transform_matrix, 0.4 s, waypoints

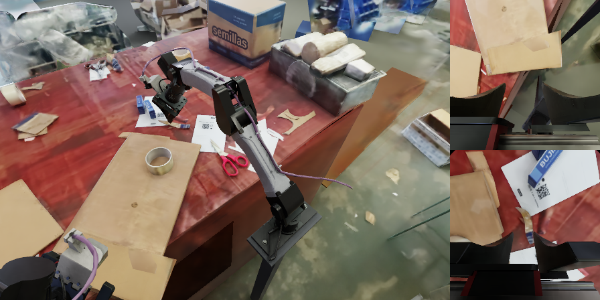R 572 -299 68, 46 27 -85, 49 -87 -1, 48. L 132 158 145, 43 -46 -77, -87 -44 -22, 87. Camera -132 6 697, 51 -42 -75, -63 -77 0
right matrix: 0.740 0.489 0.461 0.572 0.407 -0.872 0.270 -0.299 0.535 -0.012 -0.845 0.068; gripper: 0.048
left matrix: 0.242 -0.868 0.434 0.132 -0.767 -0.445 -0.462 0.158 0.594 -0.221 -0.773 0.145; gripper: 0.087

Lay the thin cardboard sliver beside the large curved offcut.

right matrix: 0.698 0.570 0.433 0.580 0.474 -0.821 0.318 -0.303 0.537 -0.017 -0.844 0.012; gripper: 0.049
left matrix: 0.242 -0.868 0.434 0.132 -0.767 -0.445 -0.462 0.158 0.594 -0.221 -0.774 0.145
